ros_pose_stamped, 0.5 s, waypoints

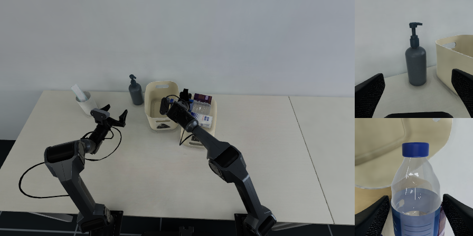R 512 -24 182, 69 -16 -70, 68 -17 71, 75. L 492 315 160, 94 -31 -12, -31 -95 -1, 92. Camera -81 -6 952, 56 2 -83, 2 -100 -1
right_pose: {position: {x: 0.5120, y: -0.0242, z: 0.1825}, orientation: {x: 0.725, y: 0.571, z: 0.243, w: 0.299}}
right_gripper: {position: 0.0751}
left_pose: {position: {x: 0.4919, y: 0.3150, z: 0.1598}, orientation: {x: 0.738, y: -0.122, z: 0.656, w: 0.101}}
left_gripper: {position: 0.0916}

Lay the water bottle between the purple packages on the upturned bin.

right_pose: {position: {x: 0.4359, y: -0.0068, z: 0.2644}, orientation: {x: 0.712, y: 0.581, z: 0.276, w: 0.282}}
right_gripper: {position: 0.0762}
left_pose: {position: {x: 0.4920, y: 0.3150, z: 0.1601}, orientation: {x: 0.738, y: -0.122, z: 0.656, w: 0.101}}
left_gripper: {position: 0.0921}
